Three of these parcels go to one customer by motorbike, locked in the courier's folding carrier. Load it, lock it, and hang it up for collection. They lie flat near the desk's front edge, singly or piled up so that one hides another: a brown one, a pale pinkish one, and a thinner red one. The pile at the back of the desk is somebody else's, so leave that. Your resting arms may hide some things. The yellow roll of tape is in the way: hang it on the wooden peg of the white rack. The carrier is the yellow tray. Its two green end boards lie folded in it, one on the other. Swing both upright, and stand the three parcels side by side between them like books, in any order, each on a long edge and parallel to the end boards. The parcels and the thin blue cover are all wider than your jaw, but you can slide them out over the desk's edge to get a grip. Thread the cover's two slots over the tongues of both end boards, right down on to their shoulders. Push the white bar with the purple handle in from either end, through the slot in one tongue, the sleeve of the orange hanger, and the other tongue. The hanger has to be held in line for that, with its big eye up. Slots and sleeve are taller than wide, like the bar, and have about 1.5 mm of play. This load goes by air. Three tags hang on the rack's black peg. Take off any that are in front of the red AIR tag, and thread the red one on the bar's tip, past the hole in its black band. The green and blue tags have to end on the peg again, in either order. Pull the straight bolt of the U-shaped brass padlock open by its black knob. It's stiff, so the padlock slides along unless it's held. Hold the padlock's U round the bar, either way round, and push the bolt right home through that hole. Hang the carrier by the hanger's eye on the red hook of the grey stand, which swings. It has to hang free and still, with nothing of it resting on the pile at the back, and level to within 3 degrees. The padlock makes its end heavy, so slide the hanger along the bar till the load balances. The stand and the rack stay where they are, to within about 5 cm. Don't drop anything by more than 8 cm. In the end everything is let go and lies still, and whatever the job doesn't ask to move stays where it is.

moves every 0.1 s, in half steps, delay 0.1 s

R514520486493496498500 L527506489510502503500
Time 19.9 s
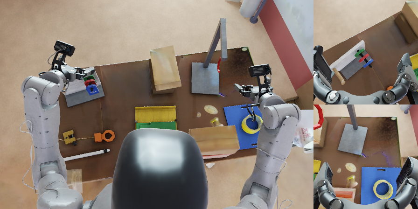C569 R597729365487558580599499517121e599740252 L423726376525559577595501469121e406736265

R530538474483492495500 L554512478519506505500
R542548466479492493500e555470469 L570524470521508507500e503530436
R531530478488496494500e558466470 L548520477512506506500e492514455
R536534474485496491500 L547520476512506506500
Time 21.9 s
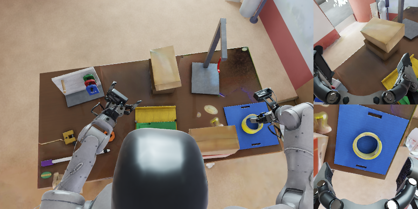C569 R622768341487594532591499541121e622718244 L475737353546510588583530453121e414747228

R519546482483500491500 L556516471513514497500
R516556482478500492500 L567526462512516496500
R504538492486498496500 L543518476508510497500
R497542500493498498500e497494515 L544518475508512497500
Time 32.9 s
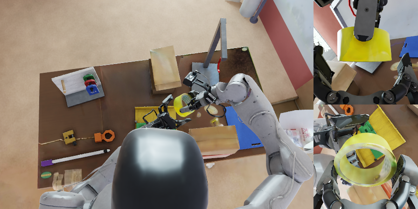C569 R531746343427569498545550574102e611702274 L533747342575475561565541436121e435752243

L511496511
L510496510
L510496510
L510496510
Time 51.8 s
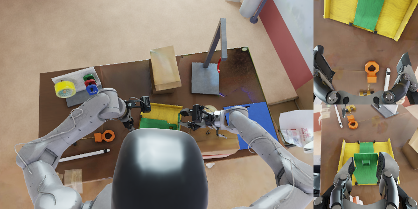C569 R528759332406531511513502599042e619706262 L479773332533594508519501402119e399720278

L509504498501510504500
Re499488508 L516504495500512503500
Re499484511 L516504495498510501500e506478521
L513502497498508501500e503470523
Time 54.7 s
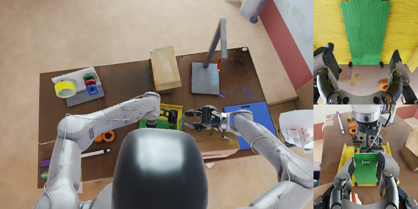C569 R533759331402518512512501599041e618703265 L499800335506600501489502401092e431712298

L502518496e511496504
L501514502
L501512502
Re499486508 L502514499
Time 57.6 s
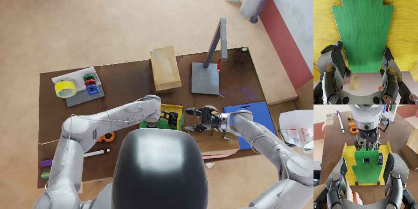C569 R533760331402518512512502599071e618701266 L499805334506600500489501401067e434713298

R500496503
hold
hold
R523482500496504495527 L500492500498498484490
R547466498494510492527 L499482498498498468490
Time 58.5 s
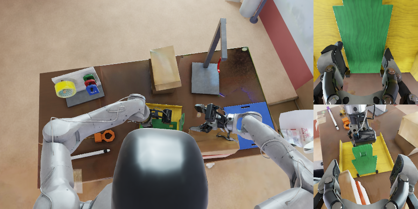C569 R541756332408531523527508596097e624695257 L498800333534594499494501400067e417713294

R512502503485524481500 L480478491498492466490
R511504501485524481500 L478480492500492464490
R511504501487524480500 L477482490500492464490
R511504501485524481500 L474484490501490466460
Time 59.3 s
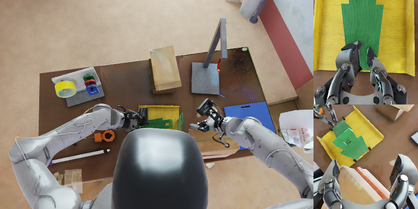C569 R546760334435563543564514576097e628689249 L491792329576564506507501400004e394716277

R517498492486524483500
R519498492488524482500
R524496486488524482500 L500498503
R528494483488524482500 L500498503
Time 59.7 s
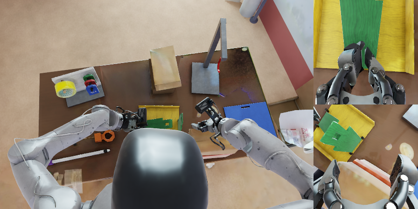C569 R552761332457577546581510558097e629687248 L491793328576564506507501400000e393716276

R536488474489524483500
R539486469490522485500
R533488474493516491500
R525490480495512494500
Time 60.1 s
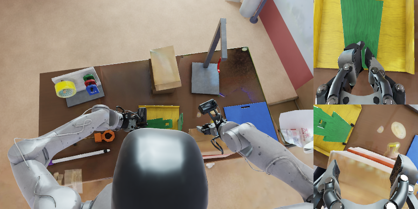C569 R558760328472584546589505546097e630686245 L491793329576564506507501400000e393716276

R525492483498512494500
R520492484499508496500
R519494485498506497500
R517496489498506497500
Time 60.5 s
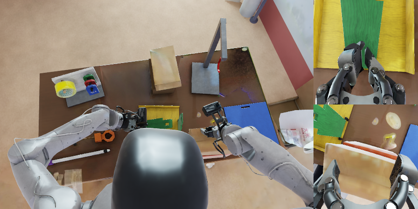C569 R563758324479586545592503539097e631686241 L491793329576564506507501400000e393716276

R514496492499506496500
R511496491499504496500
R511498491498504497500
R513498490498506497500
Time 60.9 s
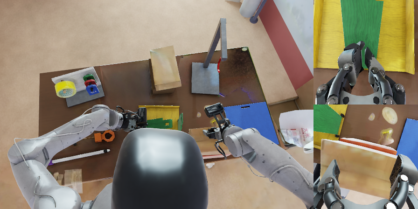C569 R565758322482587545593501536097e631686239 L491793329576564506507501400000e393716276

R508498494
hold
hold
hold
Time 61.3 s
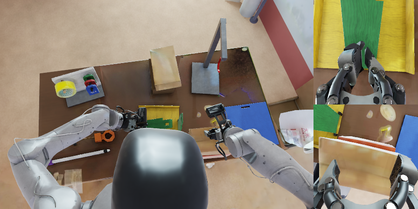C569 R566758321484588545594500534097e631686239 L491793329576564506507501400000e393716276

hold
L500500500500500500540
L500500500500500500540
L500500500500500500540
L500500500500500500540
L500500500500500500540
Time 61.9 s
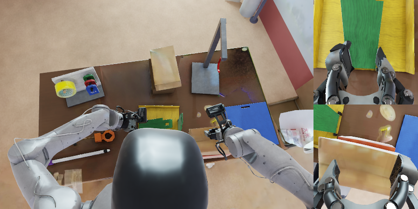C569 R566758321484588545594500534097e631686239 L491793329576564506507501400048e393716276

L500500500500500500534
L500500500500500500518
L500500500500500500506
hold
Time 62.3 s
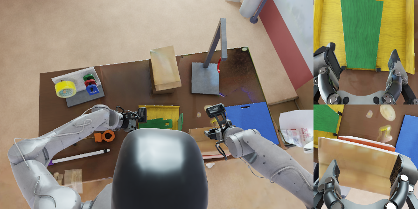C569 R566758321484588545594500534097e631686239 L491793329576564506507501400088e393716276

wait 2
L512494503500502513500
L527490505500504528500
L542478505501506530500
L541480503499504531500
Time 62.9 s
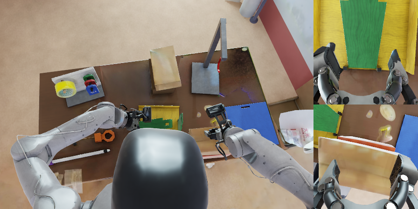C569 R566758321484588545594500534097e631686239 L493792330567574505506501400089e397715280

L538484503499504531500
L540482502499506531500
L538488503500506528500
L535494505500504526500
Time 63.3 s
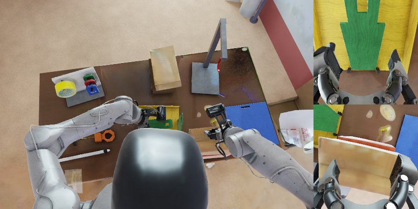C569 R566758321484588545594500534097e631686239 L500789330547588502503501400089e407714289

L524508504500502516500
L517516502
L506522501
L505520496
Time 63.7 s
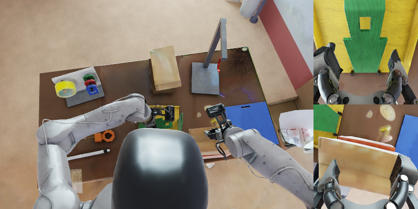C569 R566758321484588545594500534097e631686239 L505790331539592502501502400089e415713293

L503518495
L505518496
L505518496
L503516495
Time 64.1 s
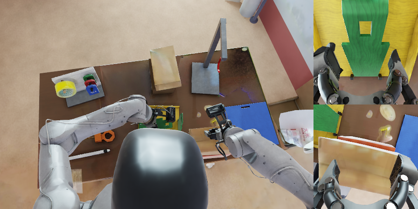C569 R566758321484588545594500534097e631686239 L506793331539592502501502400089e416714293

L502510496
L500506497
L499504496
L499504496
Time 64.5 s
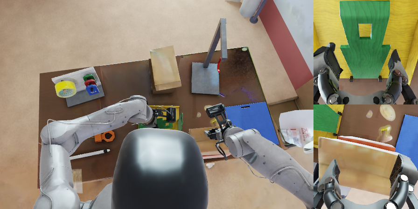C569 R566758321484588545594500534097e631686239 L506794331539592502501501400089e417715293

L499504496
L499504496
L499504496
L499504496
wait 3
L500500500500500500460
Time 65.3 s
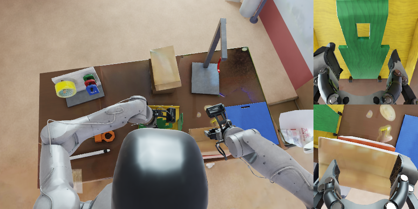C569 R566758321484588545594500534097e631686239 L506795331539592502501501400089e417715293

L500500500500500500460
L500500500500500500460
L500500500500500500460
L500500500500500500460
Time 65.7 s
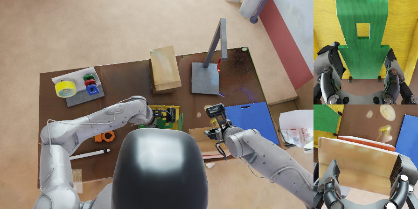C569 R566758321484588545594500534097e631686239 L506795331539592502501501400076e417715293

hold
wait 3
L493486501500498484490
L486472498501498469490
L474470500500498464490
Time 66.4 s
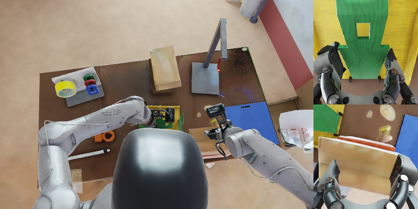C569 R566758321484588545594500534097e631686239 L506793331546589502502501400076e413715291

L474470500501498466490
L472472500501496466490
L472472500501498463490
L469474499501498463490
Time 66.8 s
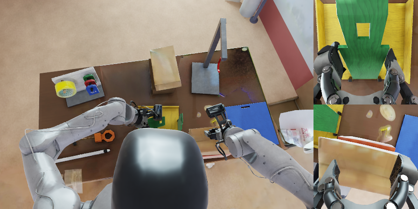C569 R566758321484588545594500534097e631686239 L501786330568573503503501400076e400715283

L466478499500496464490
L466480499500496464490
L464482500500496464490
L462486500501496463490
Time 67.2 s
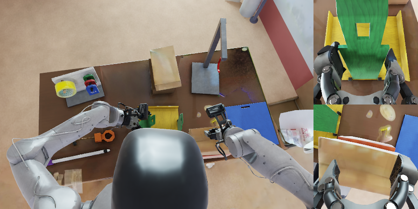C569 R566758321484588545594500534097e631686239 L495781329585552504505501400076e392715276

L460488501503498465490
L462494500501498469490
L468496502500496474490
L474498503501496479490
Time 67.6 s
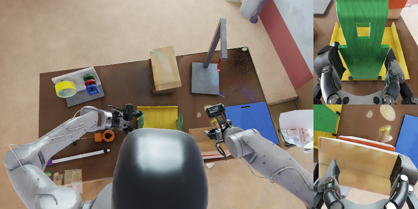C569 R566758321484588545594500534097e631686239 L488778329596529506506501400076e390717271

L487498503500498487490
L490498503500498490490
L488494502500500487490
L486498501502498486490
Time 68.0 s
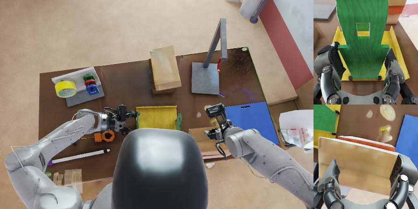C569 R566758321484588545594500534097e631686239 L485778328598518507507501400076e391719270

L486500501502498486490
L486500501500498487490e509502508
L491498502500500490490e506498511
L498498504
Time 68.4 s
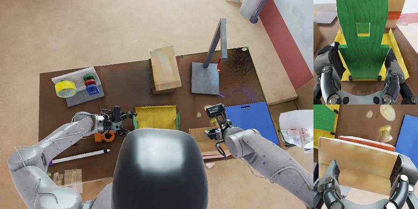C569 R566758321484588545594500534097e631686239 L482778328599509508508501400076e392720270

L501498504
L502498503
L502498503
L502498503
L502498503
L501498504
L500498503
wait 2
Re501524494
Re500544487
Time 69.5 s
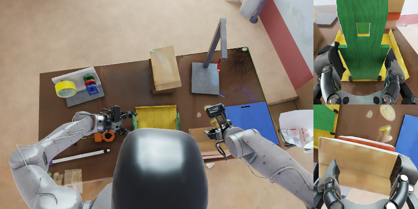C569 R567757322485588545594499534097e631688238 L482778328599508507507501400076e392720271

R499506496e499552486
R498510491e496554485
R498510491e493562485
R494510492e488570484
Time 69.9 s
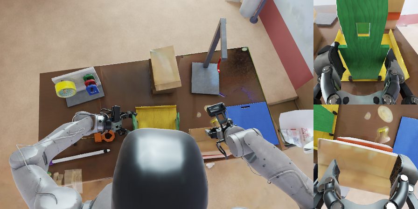C569 R567756322485588546594498534097e631696236 L482778328599508507507501400076e392720271

R494510492e484578482
R492510493e479578483
R491508495e479564486
R492506496
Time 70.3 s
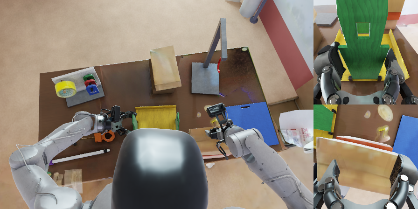C569 R567757322485588545594498534097e628709233 L482778328599508507507501400076e392720271

R494504499
hold
hold
hold
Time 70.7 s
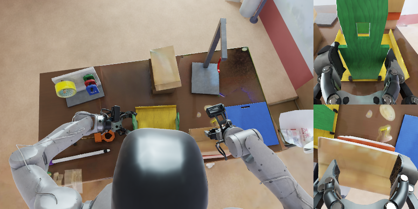C569 R567758321484588545594500534097e626713234 L482778328599508507507501400076e392720271

hold
R494504528494506499500 L500498500500500500524
R488510556490510497500 L500500500500500500524
R477504564493510501500 L502500499500500500520
R476514560493510501500e471510576 L500506497500500503505
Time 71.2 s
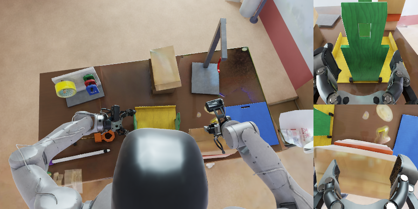C569 R566759328488590541596499529097e622719241 L482777329599507508508501400097e392720271

R479530560490510497500e473498575 L500506497
R492542535495506497500 L471498495500498503500
R495546509 L442490495500496500500
R500548490 L435490495
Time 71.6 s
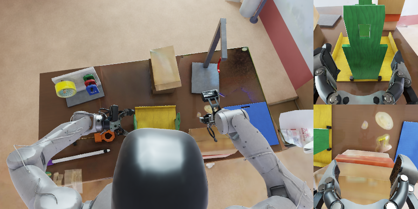C569 R564766337491592538597499523097e618720251 L479775329599507509509501400099e390719269

R502530468e522478480 L439490494498486501500
R507510448e534462468 L438480498500474500500
R513500464 L457494494498482501500
R511502466 L465494495498482501500
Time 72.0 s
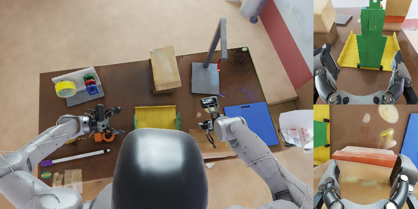C569 R564770331491592538597500523097e621718247 L466771330598505521521502402099e382713263

R507504461 L463486499499478498500
R508504458 L456488496497478500500
R506502475 L477498493498488501500
R504502489e509482498 L481500492498492501500
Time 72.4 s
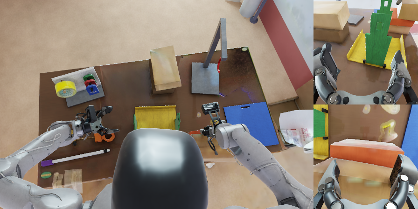C569 R565770325491592538597500524097e624715243 L459767331594504535535501406099e378708257

R502502496e507484502 L480498498500488500500
R502502496 L479498496498488501500
L485500494497492500500
L486502496498494501500
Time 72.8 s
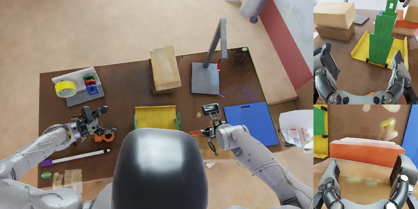C569 R565771324491592538597499523097e625713242 L455765331591503542542501409099e375706254

L486502496498494501500
L486502496498494501500
L489502496498492501500
L492504496
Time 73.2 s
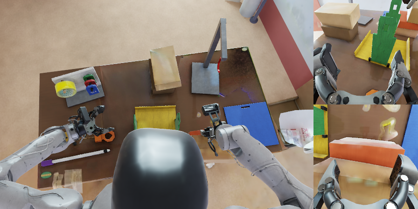C569 R565771324491592538597499523097e625713242 L452764332589502546546501411099e374704253

L497506492
Re502490503 L498508494
Re502490503 L501508494
L501508494
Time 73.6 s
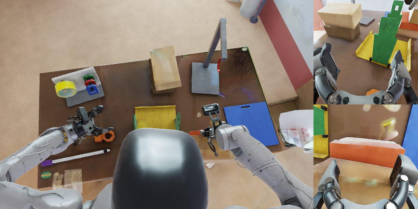C569 R565771324491592538597500523097e625712243 L451763331588502548548501412099e374703252

L501508494
L501508494
L501508494
L500506497
L499504498
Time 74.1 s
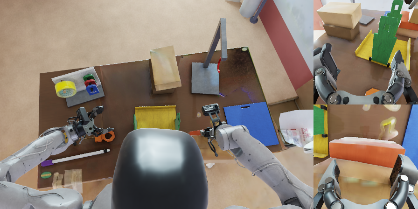C569 R565771323491592537597500523097e625711243 L451764331588503548548501412099e374703252

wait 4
R496470514501506507500
R493442526502512516500
R489442531506520523500
R487462523505524526500
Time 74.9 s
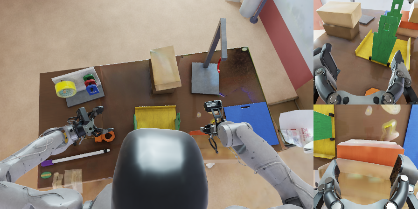C569 R563763327485591539598510515097e625711243 L451764331588503548548501412099e374703252

R490476513504524528500
R489478511504524528500
R490480510503524526500
R487480510501524527500
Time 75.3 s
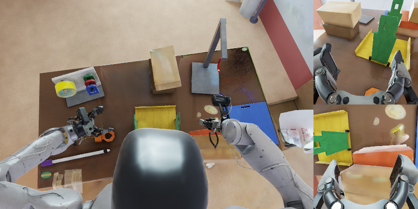C569 R561758329475586545596527500097e626711240 L451764331588503548548501412099e374703252

R489480511502524529500
R489480511504524528500
R488482507504524528500
R487480506502524529500
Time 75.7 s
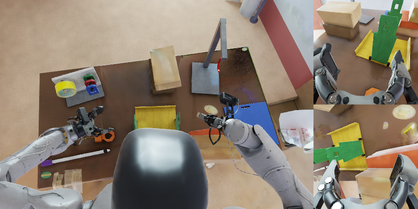C569 R559753332467579552587546484097e626714235 L451764331588503548548501412099e374703252

R490482500502524529500
R492482499504522530500
R493484491504522530500e495512455
R497486487504522530500e496510450
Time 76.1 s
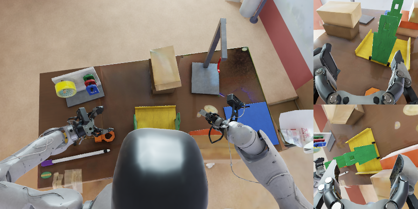C569 R558749332460569560571565472097e624718228 L451764331588503548548501412099e374703252

R504488479502520529500
R507488477504520530500
R508490468505520532500
R511492463506520533500
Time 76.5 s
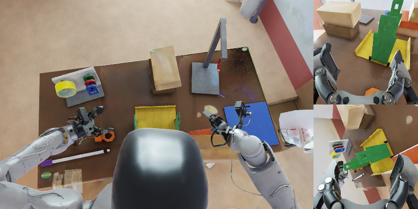C569 R559744328455556570548581466097e620722213 L451764331588503548548501412099e374703252

R518492455506520533500e454518394
R523494449506520533500e443510387
R530498438508520532500
R535498431509518531500
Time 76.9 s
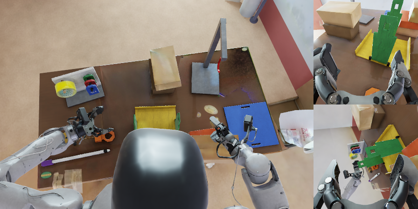C569 R562742320453542578527591468097e612725196 L451764331588503548548501412099e374703252

R528504455504512518500
R529508456502512516500
R529498444510512523500
R532506444506512521500
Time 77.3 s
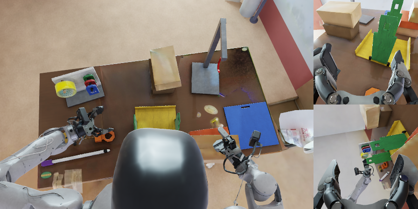C569 R566741309453528584510596473097e599723179 L451764331588503548548501412099e374703252

R536512446505514519500
R538510439508516519500
R540516441506516518500
R539524443507516515500e425480463
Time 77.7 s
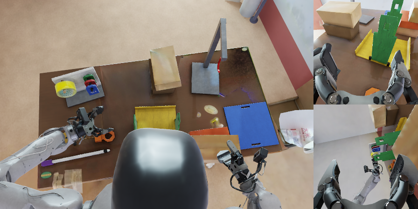C569 R573742296457515589492598480097e583717166 L451764331588503548548501412099e374703252

R541530442508518514500e424484471
R542534441510520515500
R538550452508522507500
R534564463506524498500
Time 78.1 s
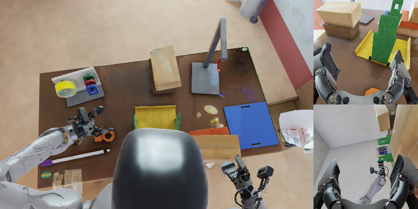C569 R580746287466505594483598489097e571715161 L451764331588503548548501412099e374703252

R529566469505522496500
R525568480504522492500
R521572488503522488500
R518566494503520488500
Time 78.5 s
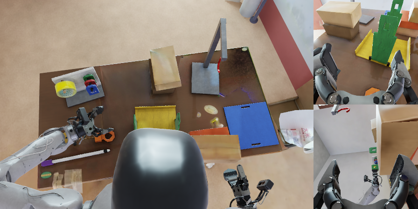C569 R585760281481503598489599495097e562718162 L451764331588503548548501412099e374703252

R517564509504520489500
R516560520503518490500
R512550521503516490500
R505524526502508496500
